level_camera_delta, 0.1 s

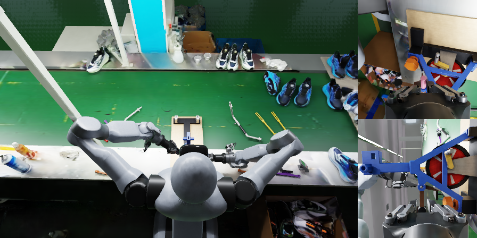R 88 1188 472, -100 -1 1, -1 100 -1, 22. L 6 1185 499, 70 69 -18, -2 27 96, 11. Camera 1330, -1 84 54, 100 1 0

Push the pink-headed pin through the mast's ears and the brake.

R500500500500500500501 L503499501500500499513
